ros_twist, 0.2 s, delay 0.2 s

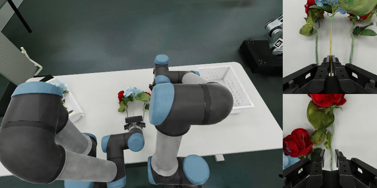R 497 -171 90, -10 2 -99, -21 -98 0, 22. L 315 5 67, 68 3 -73, 4 -100 0, 4. Camera -99 -19 976, 57 -4 -82, -9 -100 -2

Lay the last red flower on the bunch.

right_twist: {linear: {x: -0.001, y: -0.002, z: 0.000}, angular: {x: 0.00, y: 0.00, z: 0.00}}
right_gripper: {position: 0.022}
left_twist: {linear: {x: 0.000, y: 0.002, z: 0.000}, angular: {x: 0.00, y: 0.00, z: 0.00}}
left_gripper: {position: 0.000}
